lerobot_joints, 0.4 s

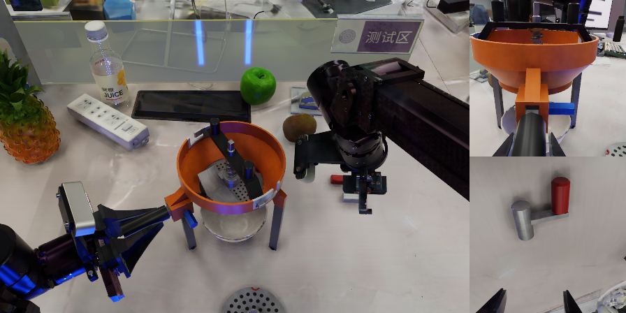R joints 16 123 108 -64 25 -65, 463 -247 99, 26 -37 -89, 94 -13 33, 38. L joints -12 114 31 87 50 -1, 363 86 126, 47 -88 4, -88 -47 -1, 20. Camera 71 -26 604, 65 -1 -76, -1 -100 0
{"right_j1.pos": 15.8, "right_j2.pos": 123.3, "right_j3.pos": 108.1, "right_j4.pos": -63.6, "right_j5.pos": 25.2, "right_j6.pos": -64.7, "right_grip.pos": 44, "left_j1.pos": -11.9, "left_j2.pos": 113.6, "left_j3.pos": 31.4, "left_j4.pos": 87.2, "left_j5.pos": 50.3, "left_j6.pos": -1.4, "left_grip.pos": 23}

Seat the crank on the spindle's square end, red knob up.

{"right_j1.pos": 16.9, "right_j2.pos": 127.4, "right_j3.pos": 112.0, "right_j4.pos": -65.9, "right_j5.pos": 24.2, "right_j6.pos": -65.1, "right_grip.pos": 45, "left_j1.pos": -11.9, "left_j2.pos": 113.6, "left_j3.pos": 31.4, "left_j4.pos": 87.2, "left_j5.pos": 50.3, "left_j6.pos": -1.4, "left_grip.pos": 0}
